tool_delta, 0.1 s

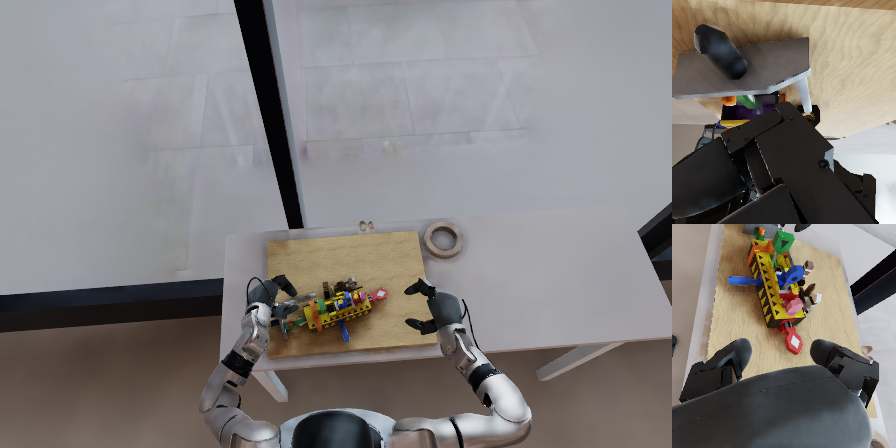R 149 1024 354, -75 60 27, -2 -43 90, 55, tips -14 43 129, -15 107 126, -47 34 57. L -133 1075 389, 81 57 9, -13 2 99, 23, tips 24 61 120, 28 91 124, 51 33 44. Camera 1173, -2 87 49, 100 2 0

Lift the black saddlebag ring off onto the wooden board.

R500500500500500500506i500500500 L478515521508490506506t500501500i500500500
